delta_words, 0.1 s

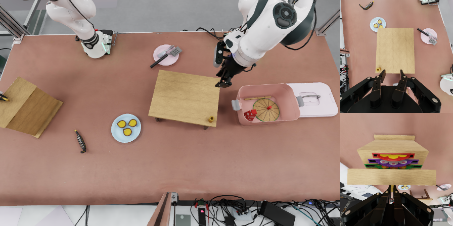R -825 731 350, 50 84 -23, 39 2 92, 9. L 200 664 394, -24 97 5, 18 0 98, 50. Camera 1046, -2 94 34, 100 2 0

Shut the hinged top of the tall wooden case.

R left 12 down 1 away 5 tipnear 3 ccw 1 tipright 12 close 9 L close 1
